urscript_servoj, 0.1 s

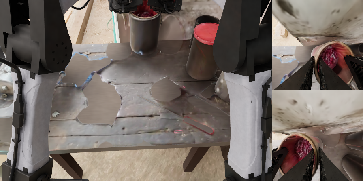R joints 17 125 120 -47 3 21, 546 -65 194, 60 14 -79, -2 -98 -19, 14. L joints -22 128 125 -49 -4 -24, 544 32 196, 60 -15 -79, 0 -98 20, 14. Camera -85 -8 548, 62 3 -79, 3 -100 -1
servoj([0.3025, 2.1852, 2.1027, -0.8246, 0.0473, 0.3615]) # right
rq_move(217) # right
servoj([-0.3754, 2.2280, 2.1807, -0.8587, -0.0744, -0.4239]) # left
rq_move(216) # left

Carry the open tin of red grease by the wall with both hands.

servoj([0.2811, 2.1588, 2.0620, -0.7633, -0.0230, 0.3570]) # right
rq_move(255) # right
servoj([-0.3528, 2.2032, 2.1300, -0.7780, -0.0233, -0.4283]) # left
rq_move(255) # left
